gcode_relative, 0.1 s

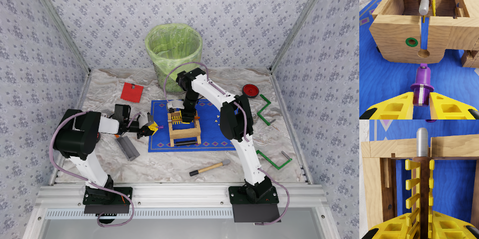R 331 -19 84, -31 24 -92, 95 11 -30, 15. L 312 123 41, 18 -87 -45, -98 -20 1, 14. Camera -112 -2 853, 50 0 -87, 0 -100 -1

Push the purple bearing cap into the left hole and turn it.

T1 G91 G1 X0.0 Y0.0 Z0.0 A0.0 B0.0 C0.0 S0.0
T2 G91 G1 X-0.1 Y0.4 Z0.3 A0.0 B0.0 C0.0 S0.0
